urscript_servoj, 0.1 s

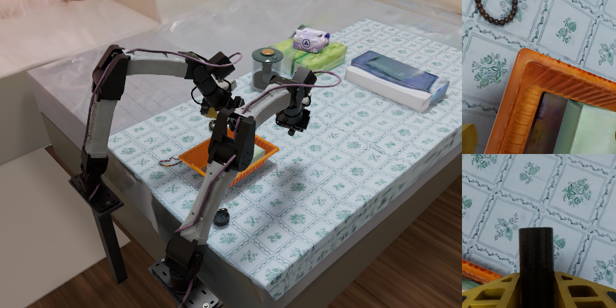R joints 11 134 132 -57 -9 -11, 557 -96 153, 47 26 -84, 42 -91 -4, 19. L joints -14 110 93 -45 0 -40, 460 111 137, 46 -12 -88, 36 -88 31, 90. Camera -325 -769 943, 52 57 -64, 74 -67 0
servoj([0.1898, 2.3379, 2.2993, -0.9902, -0.1643, -0.1906]) # right
rq_move(203) # right
servoj([-0.2463, 1.9228, 1.6259, -0.7844, 0.0074, -0.6993]) # left
rq_move(12) # left

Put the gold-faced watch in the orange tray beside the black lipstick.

servoj([0.2634, 2.2590, 2.1860, -1.0118, -0.1482, -0.0018]) # right
rq_move(255) # right
servoj([-0.1907, 2.0098, 1.7432, -0.9238, -0.1088, -0.7386]) # left
rq_move(16) # left
